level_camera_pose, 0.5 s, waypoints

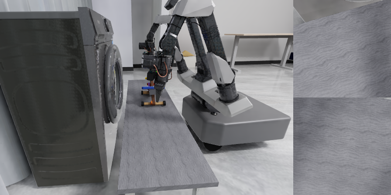R 35 277 1427, 0 100 1, -26 0 97, 59. L 60 292 727, -12 99 12, 26 -9 96, 59. Camera 770, 0 37 93, 100 1 0
R509569607500600501474500597059 L515573432488599512526491596059

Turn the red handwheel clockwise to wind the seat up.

R509569607500600500474500597060 L523569420500600500510500599060
